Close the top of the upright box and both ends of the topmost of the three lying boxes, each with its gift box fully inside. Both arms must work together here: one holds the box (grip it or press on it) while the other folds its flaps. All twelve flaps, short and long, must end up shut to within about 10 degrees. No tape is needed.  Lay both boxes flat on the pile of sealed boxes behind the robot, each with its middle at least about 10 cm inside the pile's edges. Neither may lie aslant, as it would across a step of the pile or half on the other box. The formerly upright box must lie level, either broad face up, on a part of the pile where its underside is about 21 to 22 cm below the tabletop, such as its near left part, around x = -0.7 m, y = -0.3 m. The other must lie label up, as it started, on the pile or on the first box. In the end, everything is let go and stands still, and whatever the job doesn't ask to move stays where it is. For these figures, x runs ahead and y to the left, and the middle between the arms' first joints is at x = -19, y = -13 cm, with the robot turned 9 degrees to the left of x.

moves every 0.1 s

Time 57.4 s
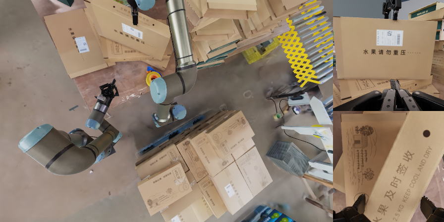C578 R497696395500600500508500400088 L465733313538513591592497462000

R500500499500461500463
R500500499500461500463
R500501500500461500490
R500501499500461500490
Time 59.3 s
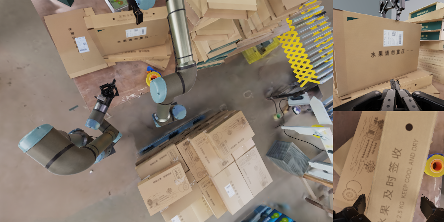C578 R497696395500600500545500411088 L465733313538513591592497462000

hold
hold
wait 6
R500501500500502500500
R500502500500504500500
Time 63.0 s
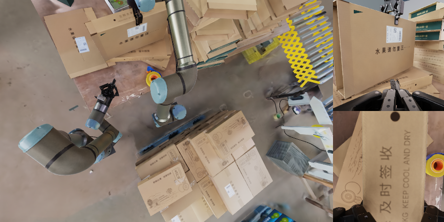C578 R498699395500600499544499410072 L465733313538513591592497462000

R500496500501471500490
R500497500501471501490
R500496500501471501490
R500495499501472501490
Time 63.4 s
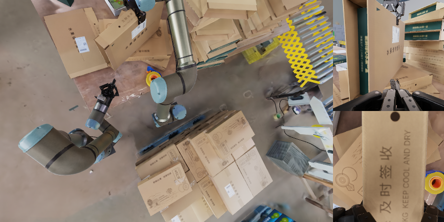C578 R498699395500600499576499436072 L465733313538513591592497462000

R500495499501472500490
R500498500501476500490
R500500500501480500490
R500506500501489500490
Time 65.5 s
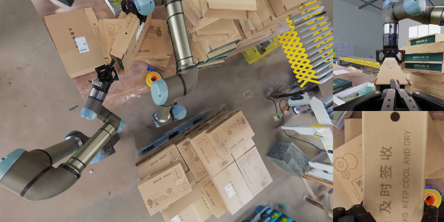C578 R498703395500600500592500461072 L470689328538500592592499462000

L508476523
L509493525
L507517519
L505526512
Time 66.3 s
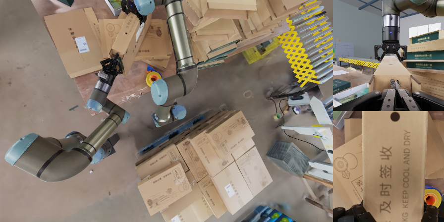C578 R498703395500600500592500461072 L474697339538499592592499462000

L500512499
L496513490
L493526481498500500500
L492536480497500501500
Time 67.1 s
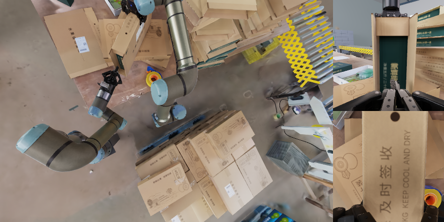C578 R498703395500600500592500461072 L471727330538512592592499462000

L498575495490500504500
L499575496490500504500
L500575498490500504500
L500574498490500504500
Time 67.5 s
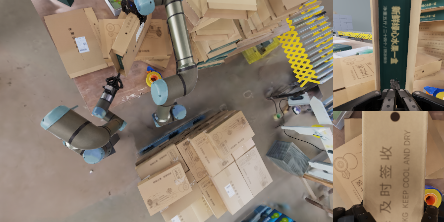C578 R498703395500600500592500461072 L470754329537525589592500462000

L501568500491500503500
L500564501493500502500
L503550508497500501500
L505539513
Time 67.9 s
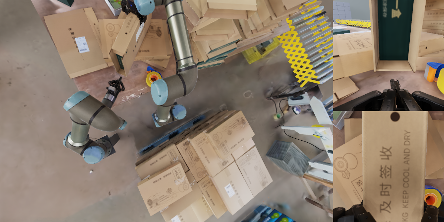C578 R498703395500600500592500461072 L471776330536533587592499462000

L508515519
L507501520
L506481516
L503471510
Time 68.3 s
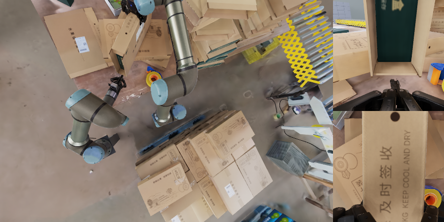C578 R498703395500600500592500461072 L474776336536533587592500462000

L503467507
L503471509
L504478510
L503481509
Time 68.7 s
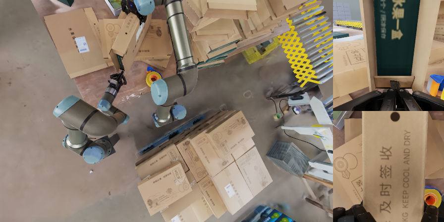C578 R498703395500600500592500461072 L475766339536533587592500462000

L498485496502500499500
L494485485504500498500
L492480471509500496500
L494473466513500495500
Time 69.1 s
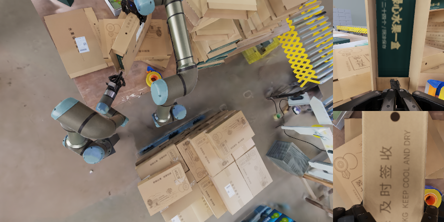C578 R498703395500600500592500461072 L473760333537525589592499462000

L512463467516500494500
L530459473517500494500
L543458483516500494500
L542462489514500494500
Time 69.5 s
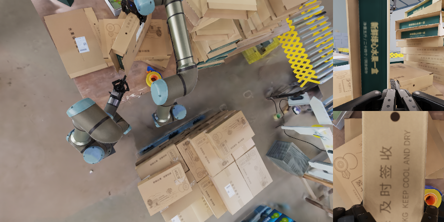C578 R498703395500600500592500461072 L483745324538504592592499462000

L530478507508500497500
L518491519503500499500
L495500525
L483500520
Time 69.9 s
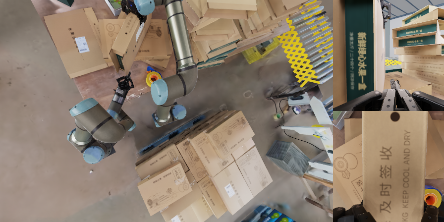C578 R498703395500600500592500461072 L488741330538499592592500462000

L474500519
L476501519
L480500517
L484500514
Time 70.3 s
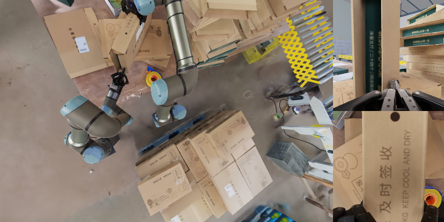C578 R498703395500600500592500461072 L480741336538499592592500462000

L487499502
L486499492
L480496479
L472492476
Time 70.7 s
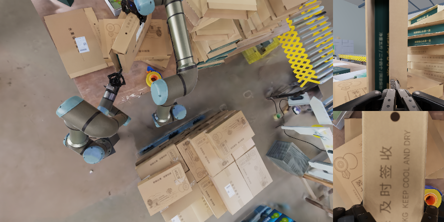C578 R498703395500600500592500461072 L473741333538499592592500462000

L461490487
L454489501
L455490516
L461491521
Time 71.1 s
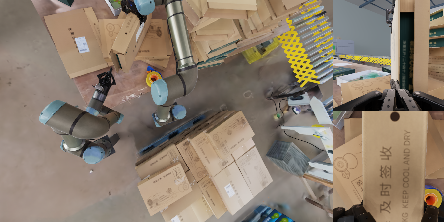C578 R498703395500600500592500461072 L458738334538499592592500462000

L483494526
L499497527
L520500516
L526500504
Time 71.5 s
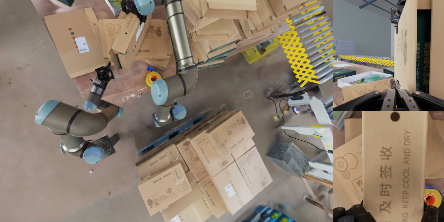C578 R498703395500600500592500461072 L457737342538499592592500462000

L532500496
L531498497
L532498496
L534498493
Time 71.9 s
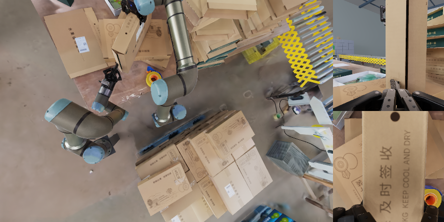C578 R498703395500600500592500461072 L470737340538499592592499462000

L522499494
L509498497
hold
hold
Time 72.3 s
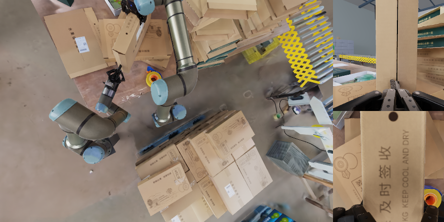C578 R498703395500600500592500461072 L474737339538499592592499462000

L501499501
L501499502
L502499502
L501500502
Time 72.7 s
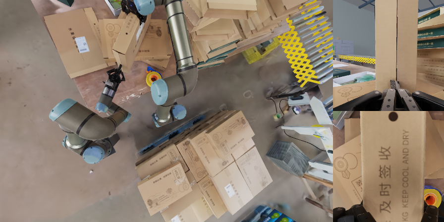C578 R498703395500600500592500461072 L475736340538499592592499462000

L501500503
L501500503
L501501503
L501501502
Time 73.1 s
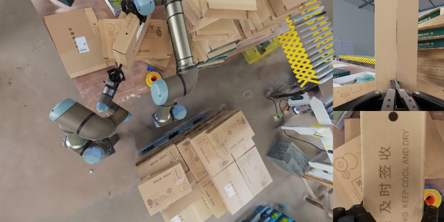C578 R498703395500600500592500461072 L475736340538499592592499462000

L501501503
L501501503
L501501503
L500500500
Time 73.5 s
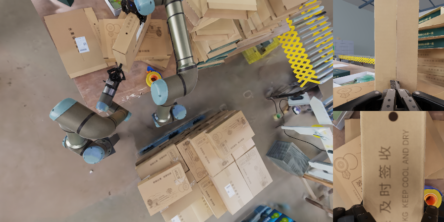C578 R498703395500600500592500461072 L475736341538499592592499462000

L500500500
L499500499
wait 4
L498498494499500500500
L495496487497500501500
L490492472493500503500
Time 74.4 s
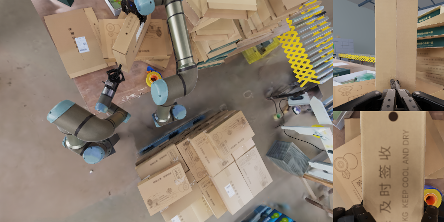C578 R498703395500600500592500461072 L474736338538502592592500462000

L486489461490500504500
R500496500 L478488456487497504500
R500493500 L472489458486495503500
R499485497 L466490466485491502500
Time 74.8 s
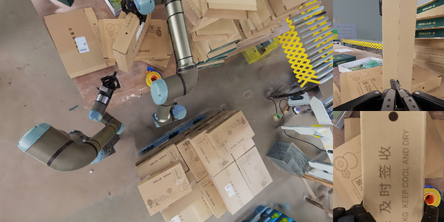C578 R498702395500600500592499461072 L465732323534518592594498466000

R499479494500499500490 L463491472485490501500
R497483469500496500490 L461493478485488500500
R496492447500494501490 L460493479485487500500
R494498427501493501490 L460494480485486500500
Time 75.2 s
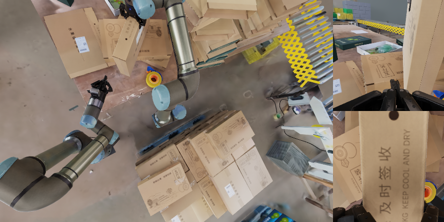C578 R496698382500600499594499466072 L451729315520537591598494481000

R493496428501493501490 L461493480486487501500
R494498427501493500490 L460493481486487501500
R495498429501493500490 L458493480485486501500
R496500428501494500490 L455493478484485500500
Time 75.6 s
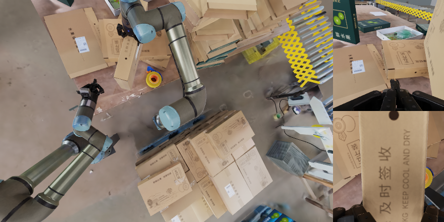C578 R493698355500600499597500475072 L436727308504554584600494499000

R496499429501494500490 L453492477484485500500
R499502428501495500490 L448492475484484499500
R500502428501495500490 L445493474483483499500
R503504428501496500490 L440494472484483498514
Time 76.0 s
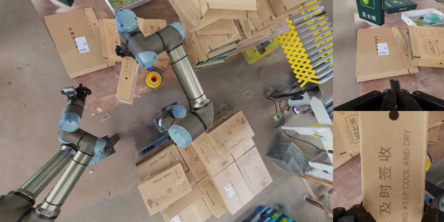C578 R492699328500600500598499481072 L416725299488570570598496521000

R503505429500497500490 L438494471485483498508
R506507428500498500490 L435496470487484497521
R506507428500498501490 L435498471489484497509
R506508428501498501490 L434500472491485496526
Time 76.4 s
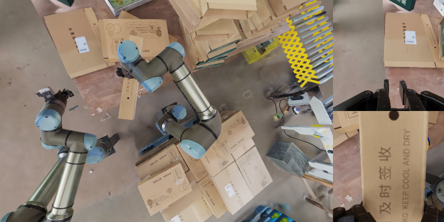C578 R493701302500600499599499485072 L392724289478581554591498541021

R506508429501498501490 L434500472492485495514
R505508429501498500490 L433500472493486495526
R507508429500498500490 L433501472493486495514
R506508428500498500490 L433501472493486495526
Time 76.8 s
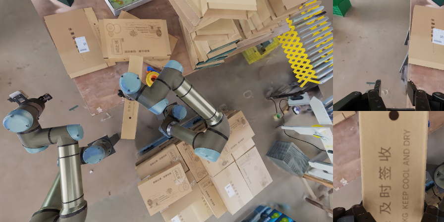C578 R495705275501600500599499487072 L368724279474587542582497557048

R507508428500498500490 L434501473493486495514
R506508428500498501490 L434501473493486495526
R506508429500498501490 L434501473493486495514
R507509429 L439501474493487496525
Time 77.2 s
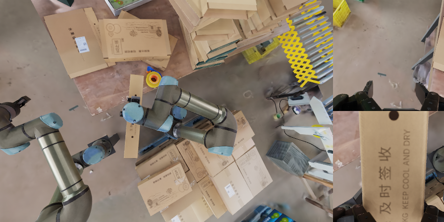C578 R497707252500600500599500490072 L346724271473591531572498569073

R508510429 L445501477494488496513
R511513431501502500490 L462501484496492497512
R513514432501503500490 L474500489497494498500
R517516433500506500490 L490500495
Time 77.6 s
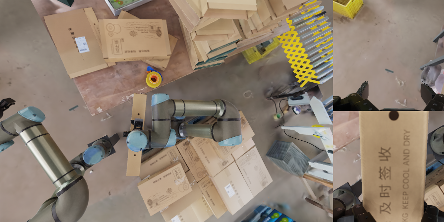C578 R501712223500600500599500488072 L330724264473594522563500578086

R518517435500507500490 L495500498
R521519435500509500490
R523521436500510500490
R527523437500512501490
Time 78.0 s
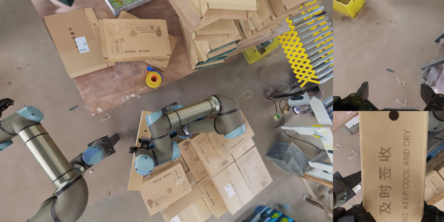C578 R509719199501600500597499477072 L329724264473594521563500578086

R528523437500513501490
R529523438500514501490
R528524438500514500490
R529525438500514500490
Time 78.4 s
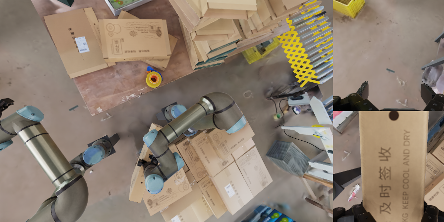C578 R519728176500600500592500460072 L329724264473594521562500578086

R529524437500514500490
R529522438500514501490
R529522438500514501490
R531522439500514501490
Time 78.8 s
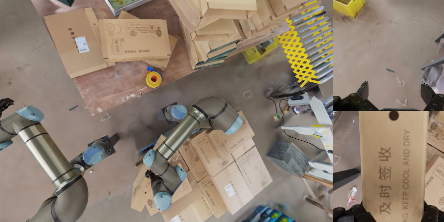C578 R530737154500600501583500445072 L329724264473594521562500578086

R532521439499514500490
R535520441499514500490
R537519441499514500490
R540519442500514501490
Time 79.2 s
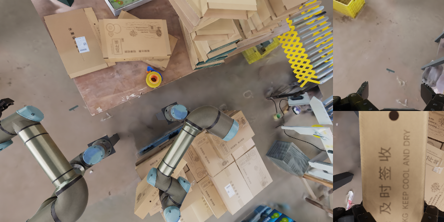C578 R543745132501600501572500431072 L329724264473594521562500578086

R542519443500514501490
R543518444500515501490
R543517444499515500490
R543517445499515500490
